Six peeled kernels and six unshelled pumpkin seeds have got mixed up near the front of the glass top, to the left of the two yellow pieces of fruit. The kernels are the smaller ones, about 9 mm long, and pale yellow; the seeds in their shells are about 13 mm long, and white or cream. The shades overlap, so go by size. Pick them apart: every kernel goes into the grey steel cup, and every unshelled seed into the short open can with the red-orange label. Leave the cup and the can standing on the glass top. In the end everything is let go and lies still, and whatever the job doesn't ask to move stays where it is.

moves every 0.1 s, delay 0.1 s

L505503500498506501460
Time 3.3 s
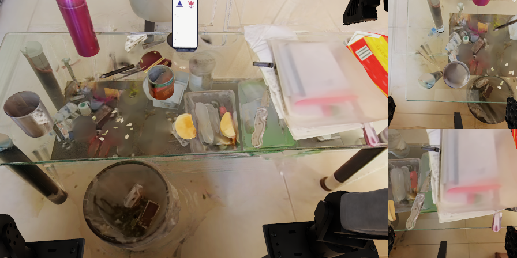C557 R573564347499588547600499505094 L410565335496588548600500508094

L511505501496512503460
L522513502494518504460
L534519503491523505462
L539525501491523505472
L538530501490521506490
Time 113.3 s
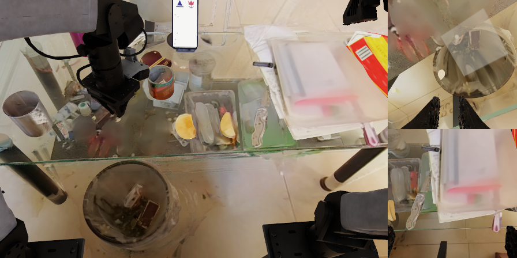C557 R573565347499588547600499505094 L459630343498600493588499452019

L494513510507487498500
L495506512508489498500
L496505513507489499500
L497505512507490499500
L497505512506490499500
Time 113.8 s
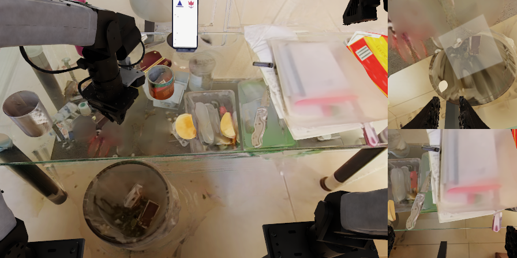C557 R573565347499588547600499505094 L458635343499600495592499461019

L496506510505490499500
L496504510505492499500
L496503510505494500500
L496502509504495500500
L496501509504496500500
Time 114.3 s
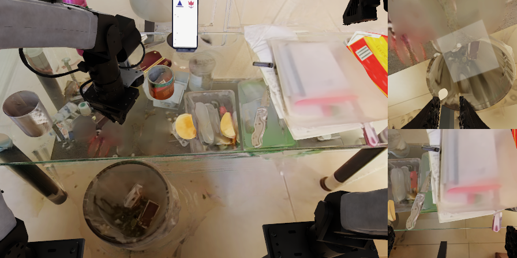C557 R573565347499588547600499505094 L458637343499600496594499465019

L495504508504496500500
L495507508504496500500
L496507507503497500500
L496505507503497500500
L496503507502497500500
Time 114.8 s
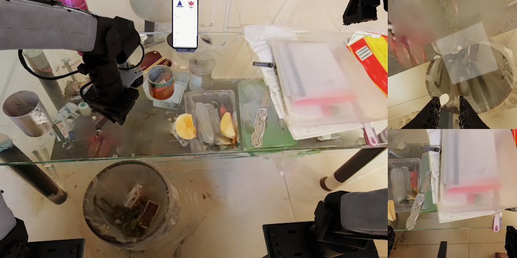C557 R573565347499588547600499505094 L458638344500600498594499467019

L496503505502497501500
L496503504
L496503504
L496503504
L497502503
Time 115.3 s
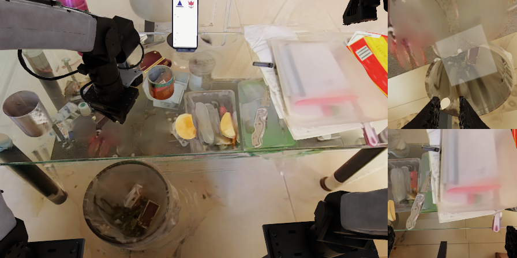C557 R573565347499588547600499505094 L458638345500600499595499468019

L497502502
L497502501
L497502501
L497502501
L498502501
L498502500
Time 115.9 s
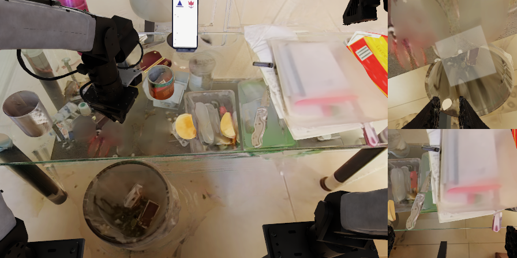C557 R573565347499588547600499505094 L458638345501600499595499469019

L498502500
L498502500
L498502500
L499502500
L499502500
L499502500
L499502500
L499502500
L499502500
L499502499500501500481
L499502499500501500481
L502502498499501499494
L502502498499501499495
L502502498499501499495
L502494498
L502487498
L504468499499497499495
L506450502499493499495
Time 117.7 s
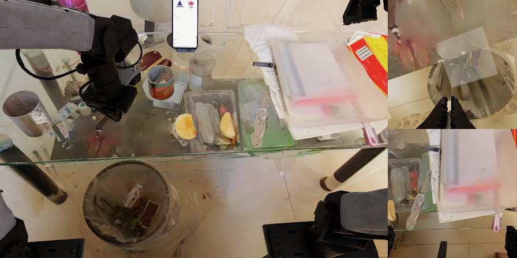C557 R573565347499588547600499505094 L457638345499600500595501470006

L514433510499489499495
L522424514499486498495
L528439513497487499495
L530462508493488500495
L533482502489489502495
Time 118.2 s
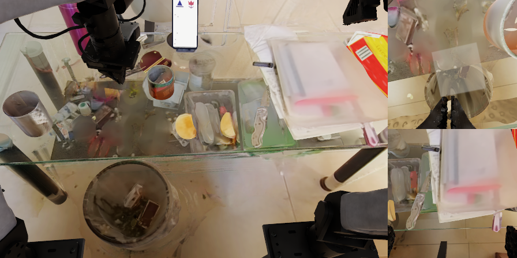C557 R573565347499588547600499505094 L464615359502600509599499486006

L534492503490489501495
L535491508494489499495
L536491511497489498495
L527491503497493498495
L525499499497493498495
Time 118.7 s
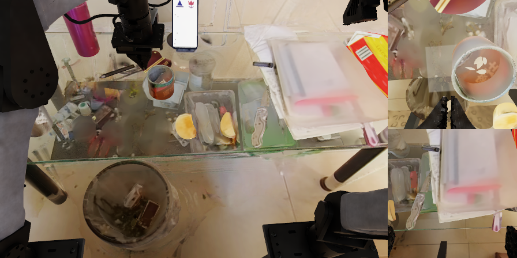C557 R573565347499588547600499505094 L475615369501600506600499498006

L522504496497492498495
L525505501499492497495
L523503500499494497495
L519503498498494498495
L516502497498494498495
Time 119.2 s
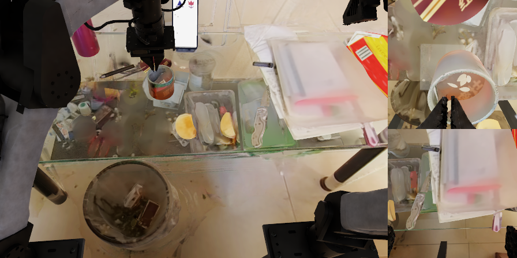C557 R573565347499588547600499505094 L479621371501600505600499510006

L514502495498495498495
L513502493497496499495
L513502493497496499495
L513501493497498498495
L512501492497497498495
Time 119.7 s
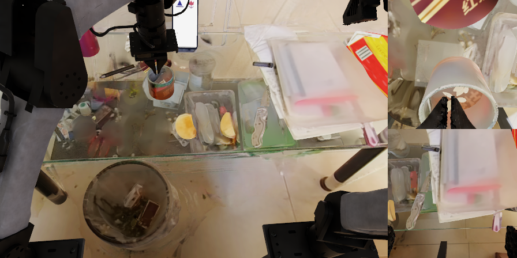C557 R573565347499588547600499505094 L480625372500600503598500518006

L512500493498496498495
L513500493498496498495
L512500493498497498495
L512500493
L513499493
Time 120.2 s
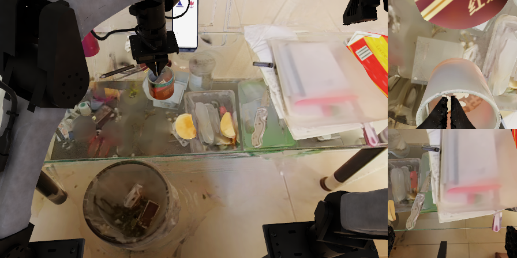C557 R573565347499588547600499505094 L480625372500600502597500523006

L513499492
L512499492498502498495
L511499493498502498495
L508498494
L504498497
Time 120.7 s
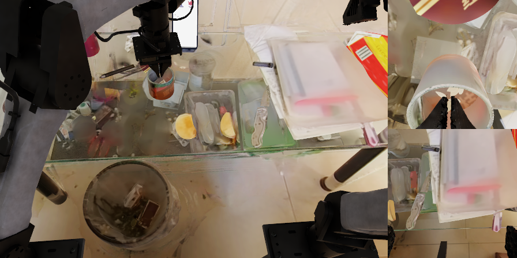C557 R573565347499588547600499505094 L482626371500600502597500522006

L502497498
L501496499
L500497498
L499498498
L498499497
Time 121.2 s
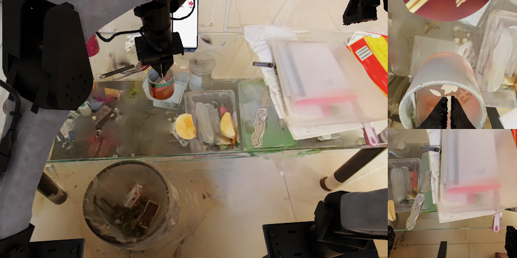C557 R573565347499588547600499505094 L483625371501600502598498522006

L498499498
hold
hold
hold
hold
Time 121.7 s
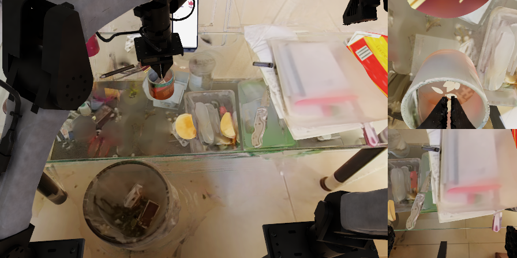C557 R573565347499588547600499505094 L483625370501600501598499522006

L500499501500500500514
L500499501500500500508
L500499501500500500505
hold
L499502500
L500502500
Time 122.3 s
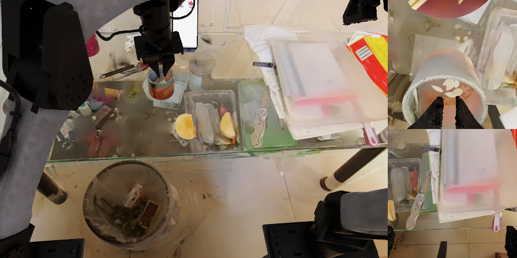C557 R573565347499588547600499505094 L483624370501600501598499522013

hold
L500492500502497500512
L500482500503494499512
L494465498505490497507
L489449495507487496500
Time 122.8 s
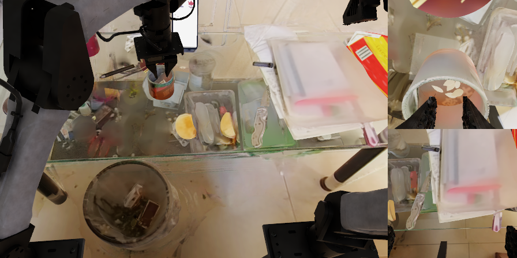C557 R573565347499588547600499505094 L483625370501600500597499526025

L476452488504487498500
L466457481501488500500
L458470478498488502500
L454487478498488502507
L455496477499489501507
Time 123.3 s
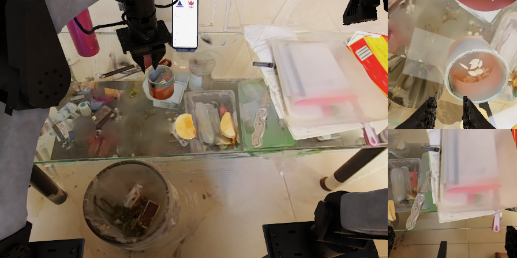C557 R573565347499588547600499505094 L474616365500600499593500537026

L460498480502490499500
L465497490508490497500
L467499494511490497500
L468501495511490497500
L469506497511490497500
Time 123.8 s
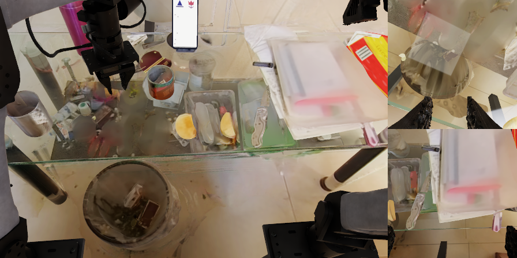C557 R573565347499588547600499505094 L456622352497599490587507549031

L471508499511490498500
L474509499511491498500
L480504503511493498500
L485502506511493498500
L489501508511493498500
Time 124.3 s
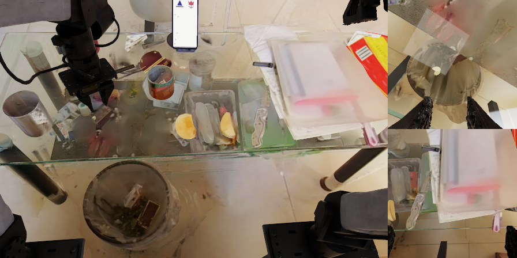C557 R573565347499588547600499505094 L446629348499600491581506558031

L490502506510493499500
L491501505509494499500
L492498506509494499500
L493496507509495499500
L494496507509494499500
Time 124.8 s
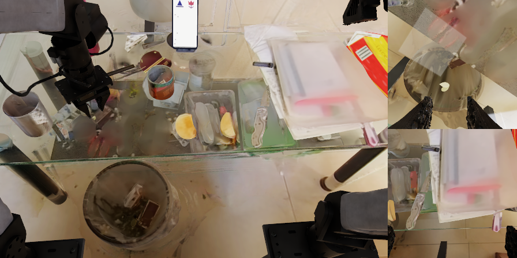C557 R573565347499588547600499505094 L444634347499600492578506562031

L495497507508494499500
L496498507508493500500
L496496507508494500500
L496494506507495500500
L496493505507497499500
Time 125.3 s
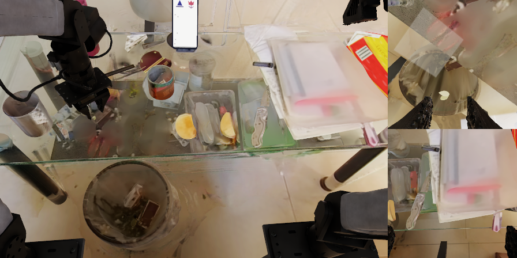C557 R573565347499588547600499505094 L444636347500600494575505566031

L497492505507498499500
L496492505507498499500
L496492505507498500500
L497492505506498500500
L498493505504499500500
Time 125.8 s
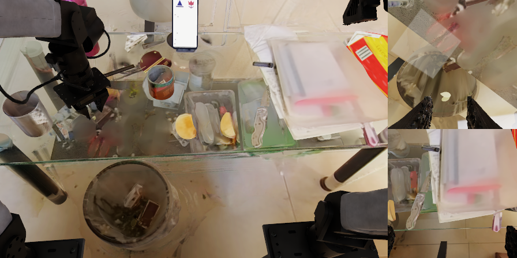C557 R573565347499588547600499505094 L443635347500600496574502567031

L499497503
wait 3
L499505499
L498508499
L498511498
L498509499
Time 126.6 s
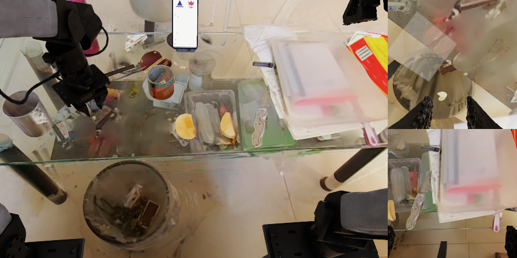C557 R573565347499588547600499505094 L443635348501600499573500568031

L499509500
L499510500
L499512499
L499512498
L499510499
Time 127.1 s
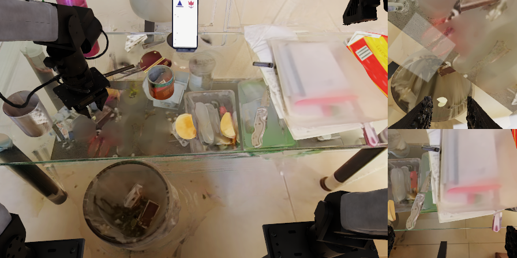C557 R573565347499588547600499505094 L443636348501600501573499568031

L499509499
L498509498
L498509497
L498509497
L498508497
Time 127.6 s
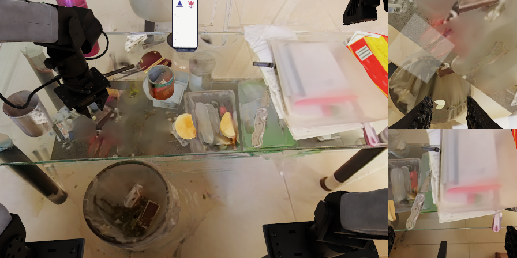C557 R573565347499588547600499505094 L443637349501600501573498568031

L499506498
L499504499
L499502499
L499502499
L499502499
L499502499
L499502499
L499502499
L499502499
L499502499
L499502499
L499502499
L502502501
L504501504
L507501507
L511501510
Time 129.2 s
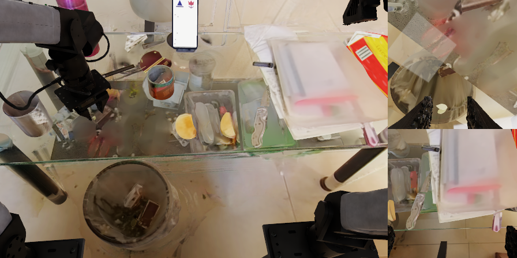C557 R573565347499588547600499505094 L443638349501600500573500568031

L513501512
L513501512
L513501509
L513501506
L511501503
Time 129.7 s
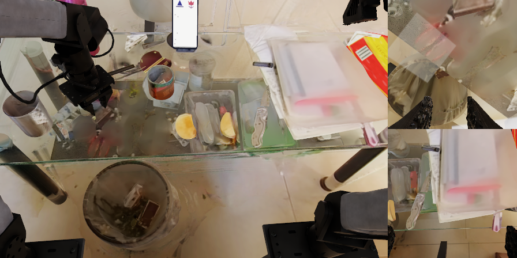C557 R573565347499588547600499505094 L444638352500600500572500569031

L510501502
L509501502
L509501502
L507496500
L504491497
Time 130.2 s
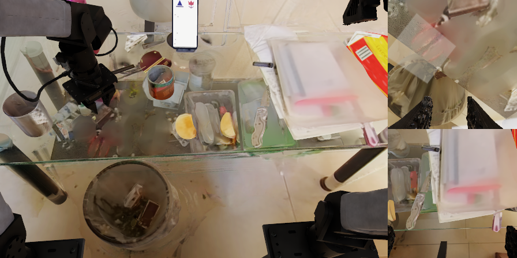C557 R573565347499588547600499505094 L446638354500600500573500569031

L502491496499506499487
L501490496499512499487
L500490497499519499493
L500489497499524499500
L500488497499527499500
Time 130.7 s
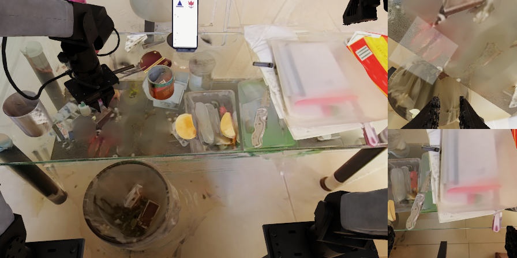C557 R573565347499588547600499505094 L446638353499600500580501559019

L500487497499529499500
L500486496499530499500
L500485496500530499500
L499484496500530499500
L499483496500530499500
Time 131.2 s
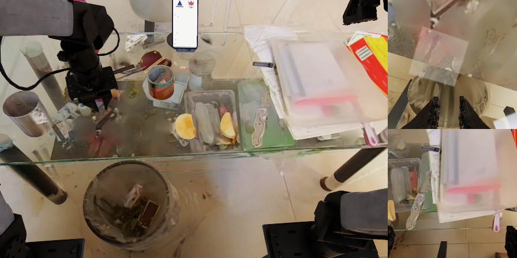C557 R573565347499588547600499505094 L446638353499600499594501534019

L499483494500530498500
L498482494501530498500
L498482494501530498500
L497483493502530498500
L497483493502530498500
